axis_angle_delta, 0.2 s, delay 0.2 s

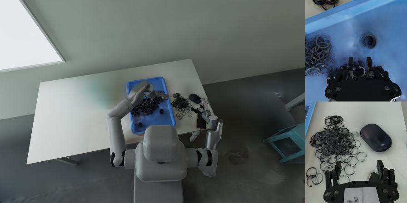R 459 -333 111, 78 21 -59, 25 -97 -1, 70. L 497 -6 88, -6 -36 -93, -99 17 0, 26. Camera -148 35 1336, 48 0 -88, -1 -100 -1

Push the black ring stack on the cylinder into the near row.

left position: -0.2 -1.3 0.0; rotation: 0.34 -0.08 -0.94 10.1; gripper: 2.5
